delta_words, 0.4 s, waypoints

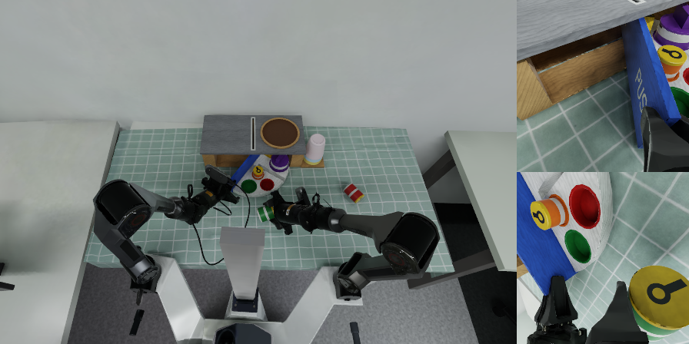R 56 844 363, -46 79 40, 36 58 -74, 50. L -80 842 471, 47 53 71, 84 0 -55, 8. Camera 914, 1 85 52, 100 -2 0

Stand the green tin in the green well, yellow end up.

R left 14 up 19 away 24 tipaway 17 ccw 13 tipright 5 close 42 L right 0 close 6
